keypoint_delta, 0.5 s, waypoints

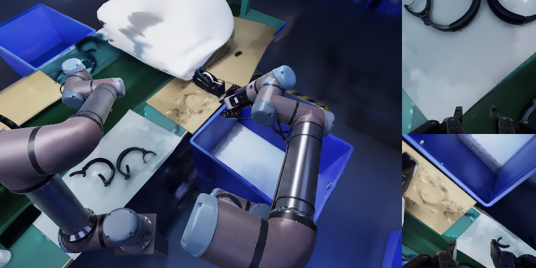R 91 734 579, -56 79 24, -3 28 -96, 50. L -475 908 679, 7 100 1, -95 7 -29, 40. Camera 1048, 0 85 52, 100 0 0

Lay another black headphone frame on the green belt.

R355587560449499394555517436 L599529390473493506464504438
